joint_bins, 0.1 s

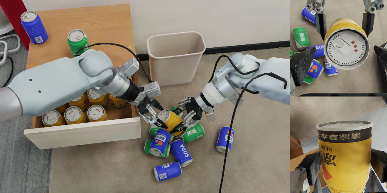R joints 45 42 -115 83 -99 0 60, 432 -150 377, -17 76 -63, -93 9 36, 65. L joints 146 72 -88 -71 -84 20 54, 447 -130 406, -33 -65 -69, -93 8 37, 85. Camera 86 1 1193, 50 -9 -86, -17 -98 0

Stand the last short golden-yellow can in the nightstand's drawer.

128 128 128 128 128 128 128 59 128 128 128 128 128 128 127 113
